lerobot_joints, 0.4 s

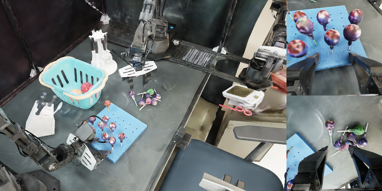R joints 15 14 10 -5 72 148, -90 -91 86, 8 -8 -99, -66 -75 1, 42. L joints -20 2 80 -3 -46 4, -90 189 24, -25 -79 -56, -95 31 -2, 63. Camera -426 516 782, 31 -60 -73, -89 -46 1
{"right_j1.pos": 15.0, "right_j2.pos": 14.1, "right_j3.pos": 9.6, "right_j4.pos": -4.5, "right_j5.pos": 71.9, "right_j6.pos": 147.8, "right_grip.pos": 67, "left_j1.pos": -19.8, "left_j2.pos": 2.0, "left_j3.pos": 80.0, "left_j4.pos": -3.5, "left_j5.pos": -46.4, "left_j6.pos": 3.5, "left_grip.pos": 100}

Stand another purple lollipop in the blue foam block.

{"right_j1.pos": 4.3, "right_j2.pos": 0.3, "right_j3.pos": 36.6, "right_j4.pos": 6.3, "right_j5.pos": 39.3, "right_j6.pos": 135.0, "right_grip.pos": 69, "left_j1.pos": -19.5, "left_j2.pos": 2.5, "left_j3.pos": 80.3, "left_j4.pos": -4.0, "left_j5.pos": -44.2, "left_j6.pos": 3.4, "left_grip.pos": 100}
